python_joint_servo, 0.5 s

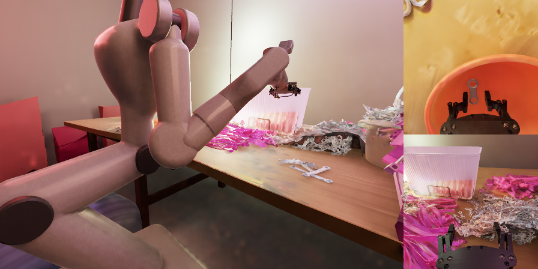R joints -4 10 33 -127 -3 50 52, 461 -310 244, 92 28 -27, 30 -95 2, 70. L joints -94 60 121 -68 -32 36 -59, 431 472 27, 0 0 -100, -79 -61 0, 32. Camera -311 -681 244, 66 72 -20, 74 -67 0
right.servo_j([-0.066, 0.166, 0.576, -2.222, -0.049, 0.865, 0.909])
right.gripper.move(0.070)
left.servo_j([-1.646, 1.043, 2.112, -1.184, -0.567, 0.627, -1.035])
left.gripper.move(0.032)

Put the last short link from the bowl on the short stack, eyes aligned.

left.servo_j([-1.616, 1.032, 2.108, -1.167, -0.578, 0.616, -1.016])
